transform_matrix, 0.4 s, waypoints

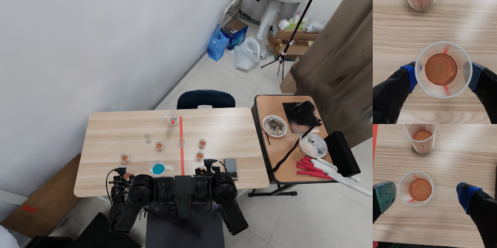R 201 -140 101, 65 6 -76, 9 -100 0, 70. L 181 330 44, 64 1 -77, 1 -100 -1, 50. Camera -171 5 1276, 50 -3 -87, -3 -100 2
right matrix: 0.759 0.089 0.645 0.201 0.068 -0.996 0.057 -0.140 0.648 0.001 -0.762 0.101; gripper: 0.070
left matrix: 0.767 0.005 0.641 0.181 0.001 -1.000 0.008 0.330 0.641 -0.005 -0.767 0.044; gripper: 0.050

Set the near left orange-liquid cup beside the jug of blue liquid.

right matrix: 0.759 0.090 0.645 0.201 0.069 -0.996 0.058 -0.140 0.648 0.001 -0.762 0.101
left matrix: 0.759 -0.139 0.636 0.279 -0.109 -0.990 -0.085 0.226 0.642 -0.005 -0.767 0.097; gripper: 0.047
